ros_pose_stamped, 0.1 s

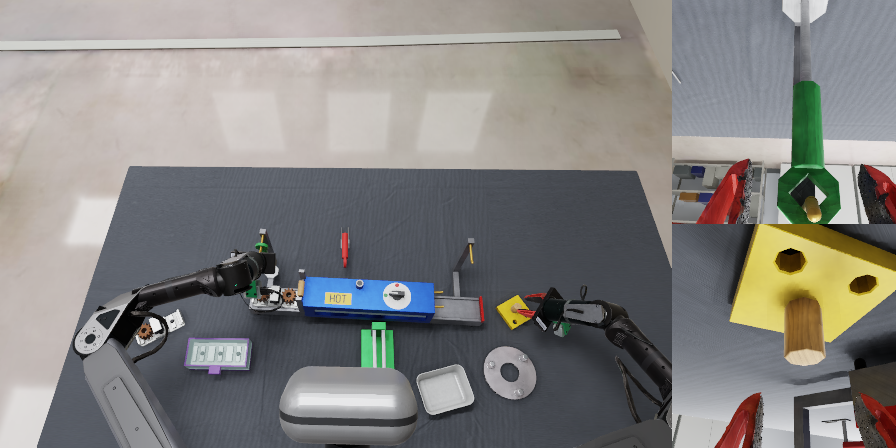R 446 -490 78, 37 44 -82, -77 64 -1, 42. L 544 215 213, 58 -5 -82, 7 100 -1, 45. Camera 62 -3 1261, 48 2 -88, -1 -100 -2
right_pose: {position: {x: 0.4456, y: -0.4903, z: 0.0785}, orientation: {x: -0.406, y: 0.862, z: 0.126, w: 0.274}}
right_gripper: {position: 0.0419}
left_pose: {position: {x: 0.5437, y: 0.2150, z: 0.2132}, orientation: {x: 0.033, y: 0.952, z: -0.013, w: 0.304}}
left_gripper: {position: 0.0453}

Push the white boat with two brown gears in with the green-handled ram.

right_pose: {position: {x: 0.4457, y: -0.4903, z: 0.0784}, orientation: {x: -0.406, y: 0.862, z: 0.126, w: 0.275}}
right_gripper: {position: 0.0424}
left_pose: {position: {x: 0.5448, y: 0.2165, z: 0.2119}, orientation: {x: 0.032, y: 0.952, z: -0.010, w: 0.303}}
left_gripper: {position: 0.0449}
